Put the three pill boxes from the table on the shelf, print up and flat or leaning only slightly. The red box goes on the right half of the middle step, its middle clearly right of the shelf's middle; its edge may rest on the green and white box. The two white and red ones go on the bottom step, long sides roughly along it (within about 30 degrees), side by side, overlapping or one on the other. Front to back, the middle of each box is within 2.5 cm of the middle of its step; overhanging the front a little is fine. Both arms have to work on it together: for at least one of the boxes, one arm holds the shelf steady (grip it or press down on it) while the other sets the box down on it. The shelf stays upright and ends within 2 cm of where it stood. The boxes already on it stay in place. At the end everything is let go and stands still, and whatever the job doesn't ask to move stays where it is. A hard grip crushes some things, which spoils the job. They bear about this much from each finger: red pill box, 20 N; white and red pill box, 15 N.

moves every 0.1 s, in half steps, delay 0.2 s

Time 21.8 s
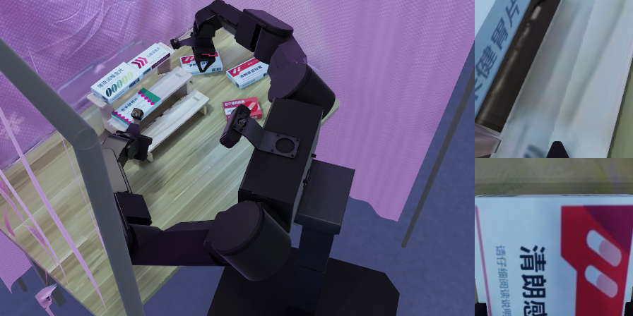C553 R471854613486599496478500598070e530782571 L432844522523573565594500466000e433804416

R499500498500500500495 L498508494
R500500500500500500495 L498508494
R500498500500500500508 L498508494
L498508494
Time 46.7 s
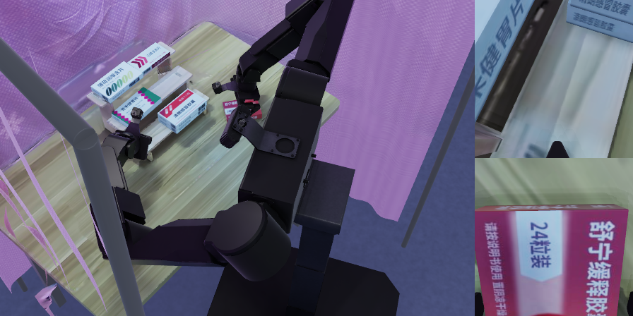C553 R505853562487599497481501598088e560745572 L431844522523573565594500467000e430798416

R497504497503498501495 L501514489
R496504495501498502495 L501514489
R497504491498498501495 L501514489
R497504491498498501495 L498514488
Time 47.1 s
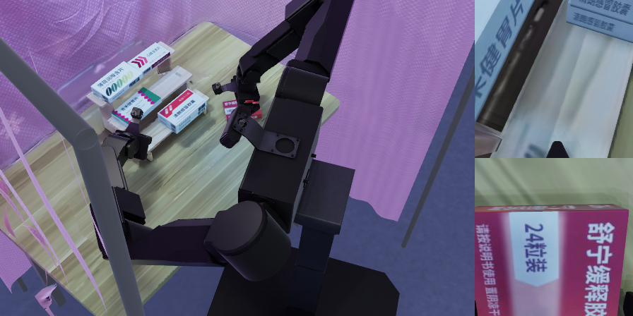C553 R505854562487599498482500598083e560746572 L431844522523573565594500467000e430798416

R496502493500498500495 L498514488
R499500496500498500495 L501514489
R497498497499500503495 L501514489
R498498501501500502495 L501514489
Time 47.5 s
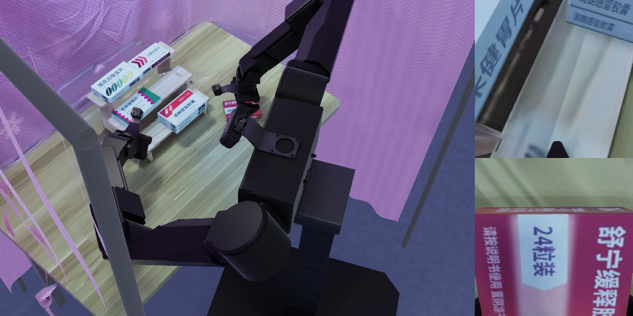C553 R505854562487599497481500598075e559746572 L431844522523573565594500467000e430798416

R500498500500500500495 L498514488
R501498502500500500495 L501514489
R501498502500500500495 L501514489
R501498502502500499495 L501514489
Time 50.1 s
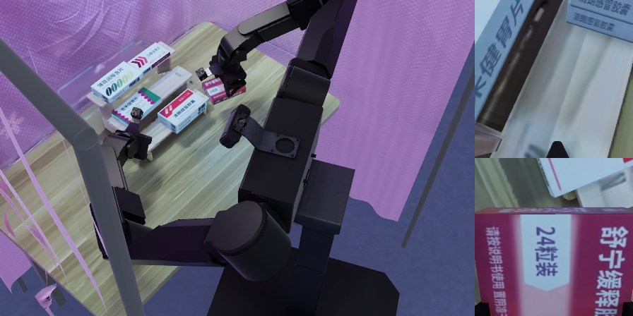C553 R489828560482598505451487586068e563739570 L431844522523573565594500467000e430798416

R437474508506490511500 L498514488
R433476508509484508500 L500514487
R405466505506482517500 L501514489
R436476505504490511500 L501514489
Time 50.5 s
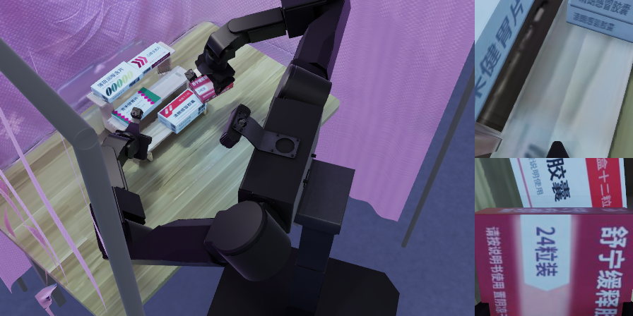C553 R481825561480598508442482579068e562751572 L431844522523573565594500467000e430798416

R437476513506492511500 L501514489
R430478513509484508500 L501514489
R416478507506484511500 L501514489
R440488503503490508500 L501514489
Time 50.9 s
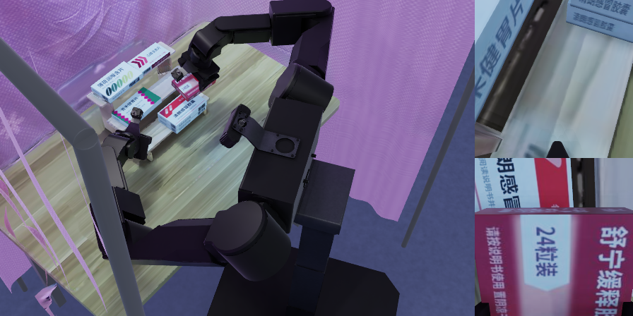C553 R466821561472596510433473569067e555766573 L431844522523573565594500467000e430798416

R464506512 L501514489
R474518517503500501500 L501514489
R478520516e482498502 L501514489
R477516506499498503500e482496502 L501514489
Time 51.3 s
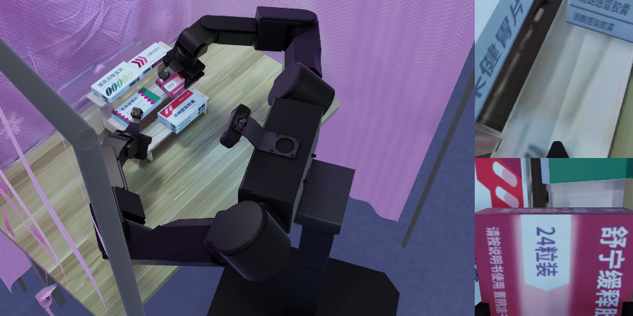C553 R457821562468594511429469563068e546774573 L431844522523573565594500467000e430798416

R485508511 L501514489
R487506511 L501514489
R485508505 L501514489
R485508505 L501514489
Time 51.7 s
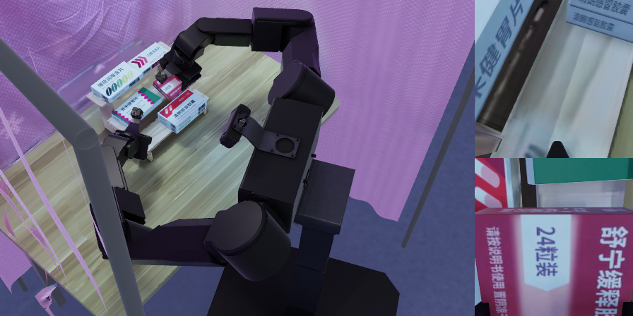C553 R454825564468594511429469563068e544774573 L431844522523573565594500467000e430798416

R485506507 L501514489
R485504507501500502500 L501514489
R489500504 L501514489
R492494501 L501514489
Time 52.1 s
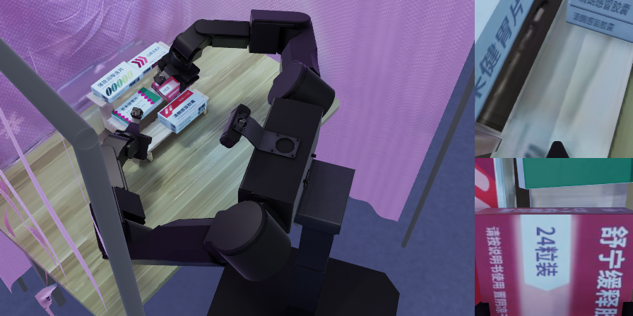C553 R452827565468594511429469563068e542776573 L431844522523573565594500467000e430798416

R492492501 L501514489
R492494501 L501514489
R492494501 L501514489
R494496502 L501514489
R496496501 L501514489
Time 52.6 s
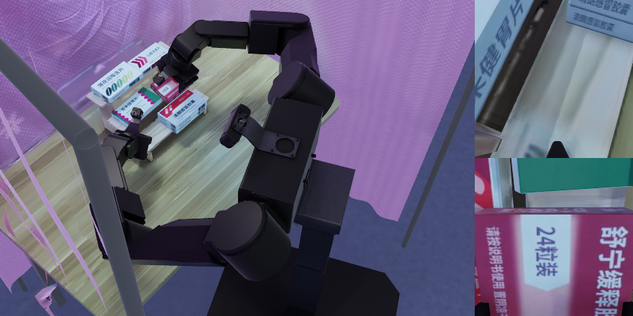C553 R452827565468594511429468562068e542776573 L431844522523573565594500467000e430798416

L501514489
L501514489
L501514489
L501514489
R501498502500500500515 L501514489
R500500500498500501515 L501514489
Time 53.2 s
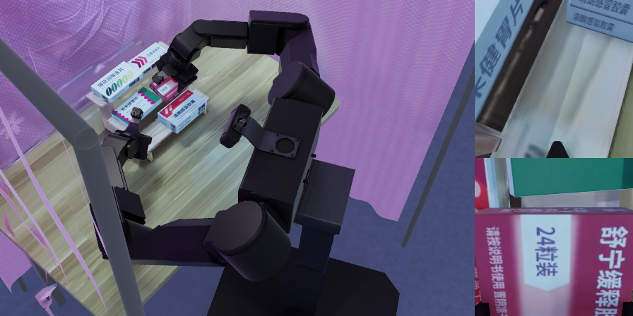C553 R451827565467594511429468562068e541776573 L431844522523573565594500467000e430798416

R500500500500500500509 L501514489
L501514489
L501514489
L501514489
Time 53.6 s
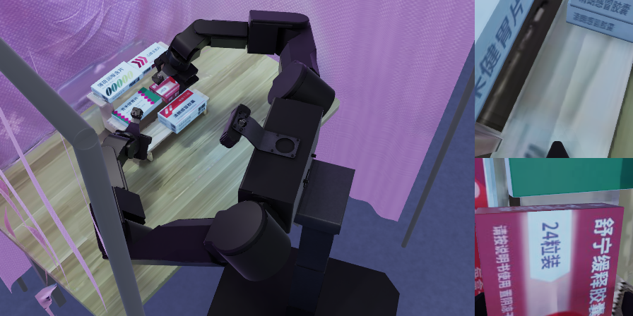C553 R451827565467594511429468563081e541776573 L431844522523573565594500467000e430798416

R508480493 L501514489
R514462487 L501514489
R535442484 L504496488
R556428491 L508478485
R574444507 L516462478
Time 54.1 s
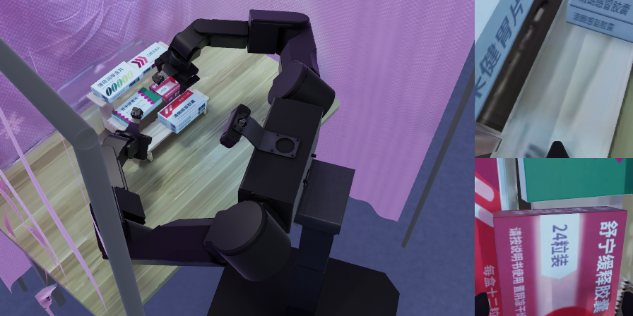C553 R452824563468594509428470563081e543774573 L431844522522573564594500467000e429798416

R577468508 L525446479
R578490507 L541436490510506499500
R549494502 L542446505512508498500
R539490502 L540460501509506497500
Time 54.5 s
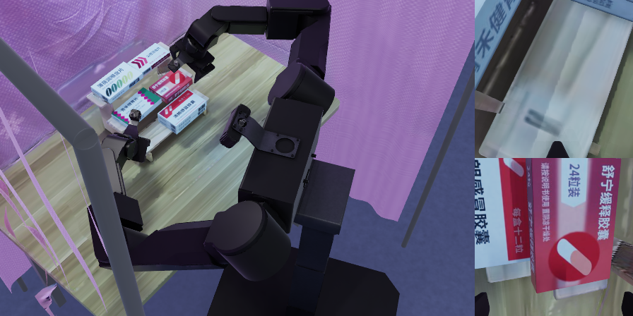C553 R463814564466593511429467563081e554763573 L430843517519578560595499470000e428798412

R537492496 L535470492507502496500
R547494503 L537468490507504496500
R541492509 L533470493507504496500
R530498500 L529468499509504497500
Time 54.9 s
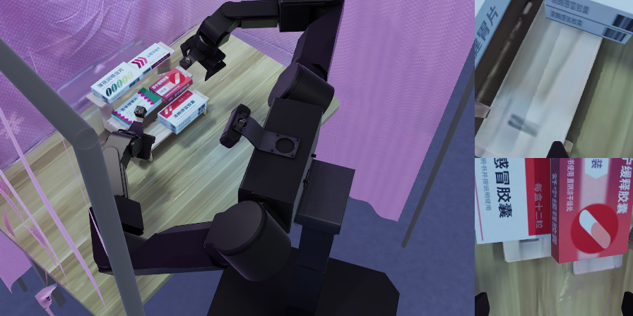C553 R471813565466593509429468563081e561754572 L434837516520577561595501469000e428799409

R527502499 L529472499509504497500
R527502499 L527476497508502497500
R527502499 L525476498505502496500
R525502500 L525474500507504496500
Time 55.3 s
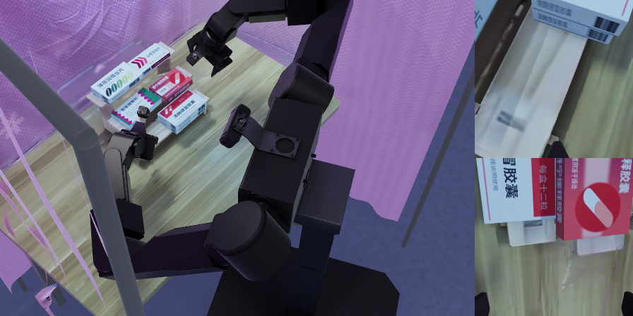C553 R476810567465593510430467563081e566745570 L437835514520576562595501468000e428800407

R525504498 L523474501508504497500
R521506499 L521478499508502497500
R516504499 L520480502508502497500
R511506494 L518482502507504496500
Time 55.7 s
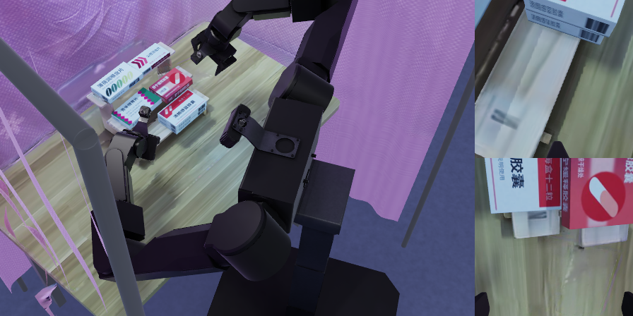C553 R479810568465593510430467563081e567741569 L438834513520576561595500468000e428800406

R511506494 L518482502508504497500
R511506494 L514482504506502498500
R509506497 L514482504506502498500
R508504497 L512486504506502498500
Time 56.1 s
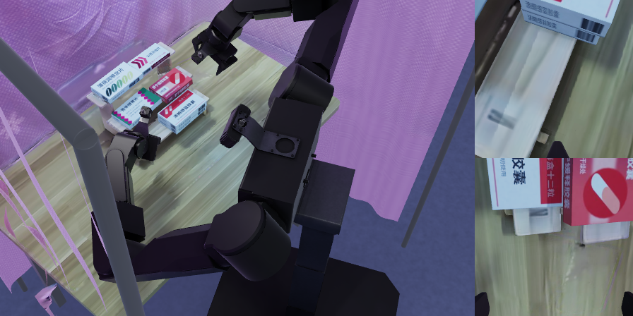C553 R479810568466593510429467563081e568740569 L439834512521576562595500468000e428800405

R504502499 L509492501
L506496500
L503498501
L500498500
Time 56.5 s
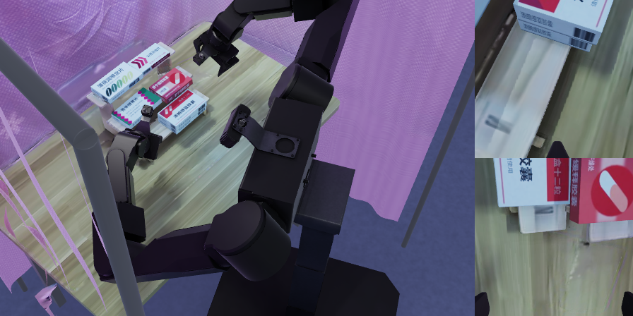C553 R480811567467594510429468562081e568739569 L440832513522575563594501467000e428801405

hold
hold
hold
hold
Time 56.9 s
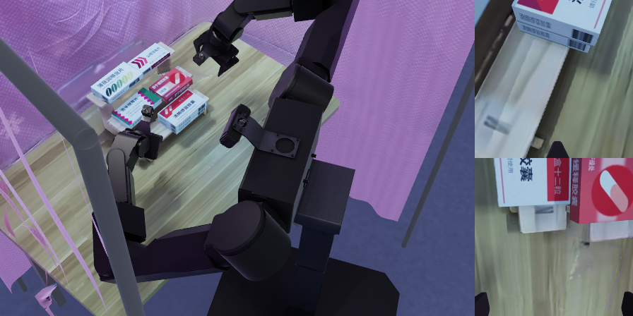C553 R481811567467594510429468562081e568739569 L441832513522575563594500467000e428801405

hold
hold
hold
hold
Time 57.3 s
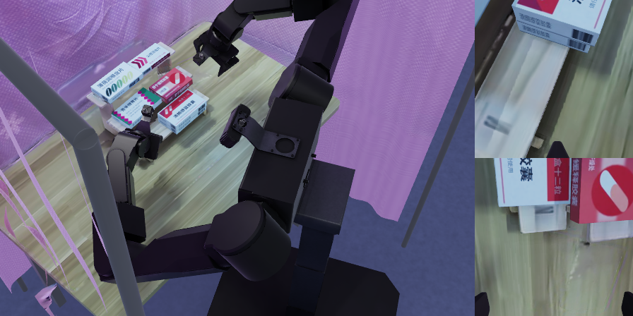C553 R481811567467594510429468562081e568739569 L441832513522575563594500467000e428801405

hold
hold
hold
hold
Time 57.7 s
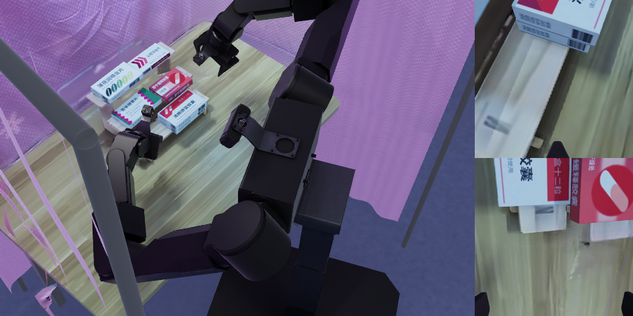C553 R481811567467594510429468562081e568739569 L441832513522575563594500467000e428801405

done
